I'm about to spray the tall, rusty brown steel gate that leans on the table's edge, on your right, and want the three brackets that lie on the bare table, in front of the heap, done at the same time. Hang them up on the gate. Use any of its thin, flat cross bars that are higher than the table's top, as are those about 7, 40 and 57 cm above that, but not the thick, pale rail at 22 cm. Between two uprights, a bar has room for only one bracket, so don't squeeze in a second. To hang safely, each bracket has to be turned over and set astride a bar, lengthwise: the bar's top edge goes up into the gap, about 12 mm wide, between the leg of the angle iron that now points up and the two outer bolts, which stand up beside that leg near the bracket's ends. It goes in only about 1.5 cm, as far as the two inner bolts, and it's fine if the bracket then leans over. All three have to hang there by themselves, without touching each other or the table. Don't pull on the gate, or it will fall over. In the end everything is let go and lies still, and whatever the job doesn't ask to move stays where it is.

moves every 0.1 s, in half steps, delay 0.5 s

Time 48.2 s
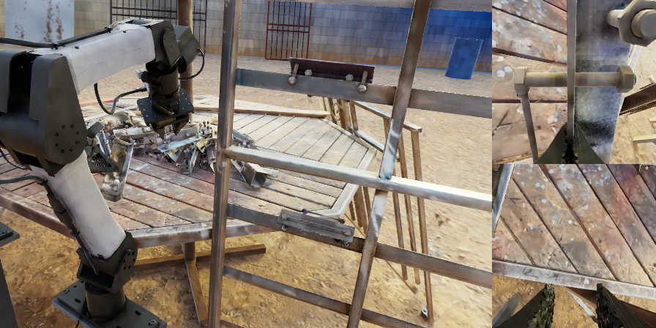C524 R458568445488585551589487544030 L425599458581545538559441444003

R475488502493504514500 L524382505518502455498
R484490503496502511500 L522386506516500456497
R486490504497500508500 L522388506515500459497
R489492505499498507500 L519392505513500460497
R489490505 L518400505510500463498
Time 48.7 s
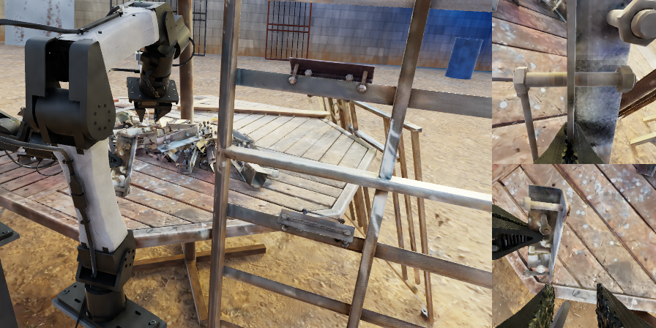C524 R448564450472585545592510539030 L428595457585536537552443436003

R491494504 L515408504509500466498
R494496501 L512418503506500469498
R496498500 L511432504504500474498
L508450503503500481497
L505470502502500488497
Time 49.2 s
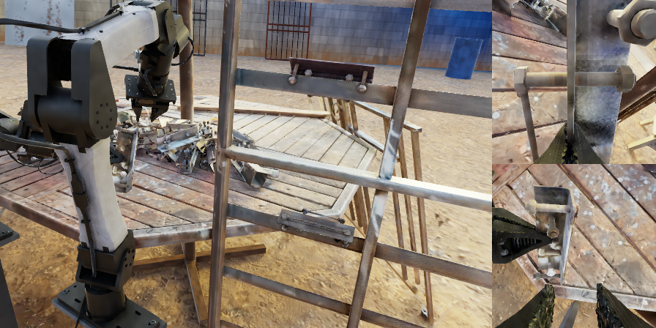C524 R446563450469585544591513538030 L430590457588529538548443433003

L503488501
hold
L500506500
L500506500
L500506500
